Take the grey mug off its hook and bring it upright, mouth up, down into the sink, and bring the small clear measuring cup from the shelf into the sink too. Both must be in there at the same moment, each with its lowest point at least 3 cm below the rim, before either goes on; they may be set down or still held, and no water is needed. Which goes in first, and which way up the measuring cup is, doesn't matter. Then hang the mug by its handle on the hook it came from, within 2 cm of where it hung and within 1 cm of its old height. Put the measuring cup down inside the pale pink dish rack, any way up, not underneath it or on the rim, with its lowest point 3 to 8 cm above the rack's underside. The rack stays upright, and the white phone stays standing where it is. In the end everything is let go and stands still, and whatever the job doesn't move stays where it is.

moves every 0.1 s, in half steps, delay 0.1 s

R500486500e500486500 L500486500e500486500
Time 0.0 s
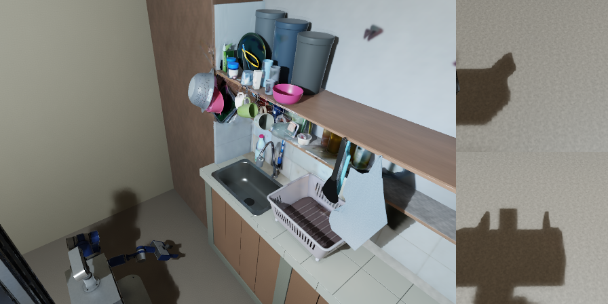C535 R510947412563566542557498418086e404899336 L397950570560568542558500418086e289899500 E500491

R502468501e503472499 L497474505e499472502
R502460501e503466499 L497464505e499466504
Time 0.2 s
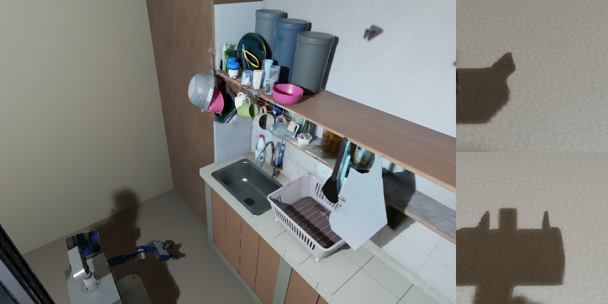C535 R510945412563566542557497418086e404896336 L397947570560568542558500418086e289897500 E500491

R503462502e503462499 L497468505e501462503
R503458502e503458499 L497466505e501458503
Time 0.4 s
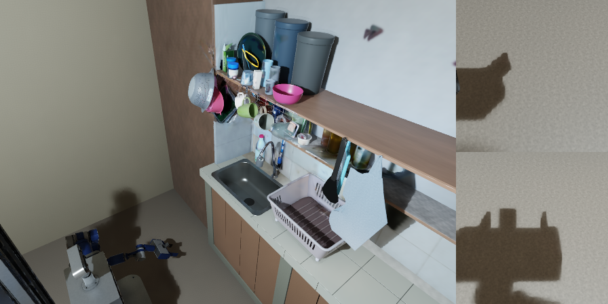C535 R510942412563566542557498418086e404894336 L397945570560567542558500418086e289894500 E500491

R503460499e503462499 L497466505e501462503
R503462499e503464499 L498466506e501464503
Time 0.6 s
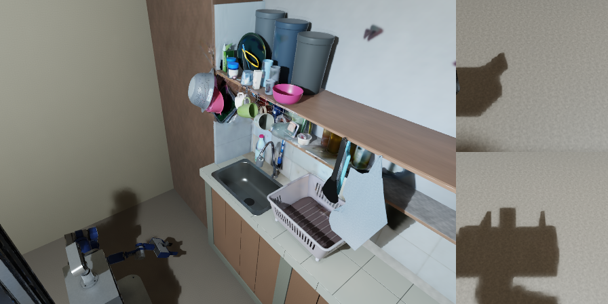C535 R510938412563566542557497418086e404889336 L397940570561567542557500418086e289889500 E500491

R503460502e503464499 L498466506e499464504
R503460502e503464499 L497466505e498464503
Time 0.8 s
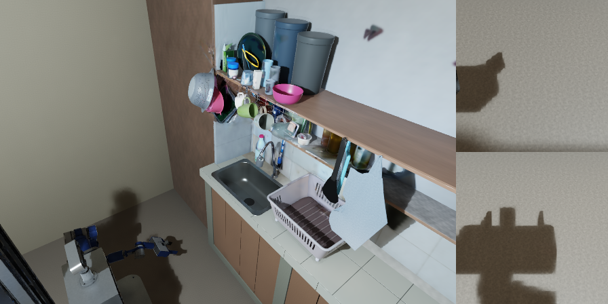C535 R510935412563566542557497418086e404887336 L397938570560568542557500418086e289887500 E500491

R502460501e503464499 L497466505e499464502
R502460501e501464498 L497466505e499464502
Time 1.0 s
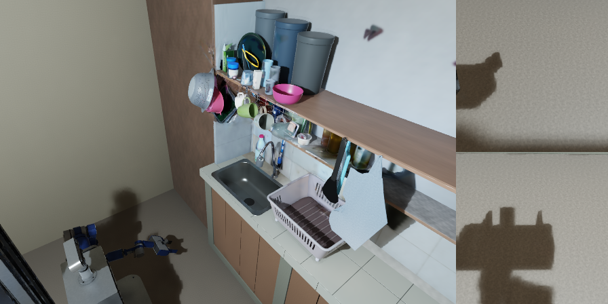C535 R510932412563566542557497418086e404883336 L397934570560568542558500418086e289883500 E500491

R502460501e503464499 L495466507e499464502
R504460501e503464499 L495466507e499464502
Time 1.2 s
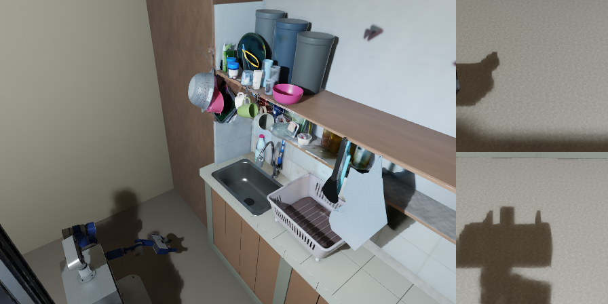C535 R510929412563566542557497418086e404880336 L397931570560568542557500418086e289880500 E500491

R503460499e503462499 L497466505e501462503
R502460501e503462499 L497466505e499462504
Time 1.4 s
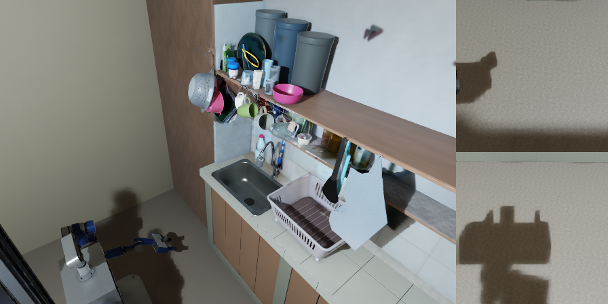C535 R510925412563566542557497418086e404876336 L397927570560568542557500418086e289876500 E500491

R502460501e503464499 L498466506e499464504
R503460502e503464499 L498466506e501464503
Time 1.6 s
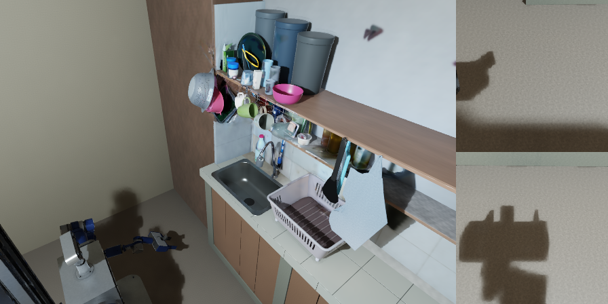C535 R510921412563566542557497418086e404873336 L397924570560568542557500418086e289873500 E500491

R503460502e503464499 L497466505e499464502
R502460501e503464499 L497466505e499464502
